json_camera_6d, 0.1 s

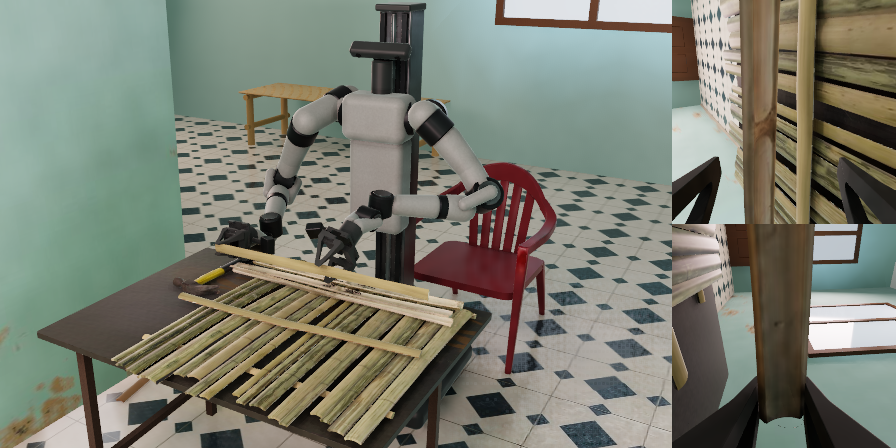R -298 62 1852, -48 22 -85, 3 -96 -26, 26. L -28 111 1723, -53 75 -38, 27 58 77, 74. Camera 831, 0 -94 -34
{"right": {"position": [-0.298, 0.062, 1.852], "rotation": [0.876, 0.153, -0.458, 0.031, -0.964, -0.264], "gripper": 0.026}, "left": {"position": [-0.028, 0.111, 1.723], "rotation": [-0.802, -0.304, 0.515, 0.271, 0.583, 0.766], "gripper": 0.074}}

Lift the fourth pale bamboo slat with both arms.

{"right": {"position": [-0.294, 0.059, 1.848], "rotation": [0.881, 0.164, -0.443, 0.043, -0.962, -0.269], "gripper": 0.019}, "left": {"position": [-0.030, 0.103, 1.718], "rotation": [-0.814, -0.309, 0.491, 0.329, 0.452, 0.829], "gripper": 0.074}}
